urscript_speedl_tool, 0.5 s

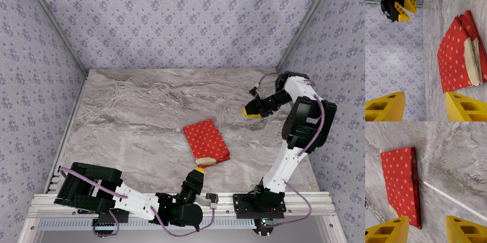R 289 726 462, -66 76 -2, 74 64 21, 36. L 62 718 193, 49 21 85, -4 97 -22, 38. Camera 844, 0 86 51, 100 0 0

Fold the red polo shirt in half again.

halt
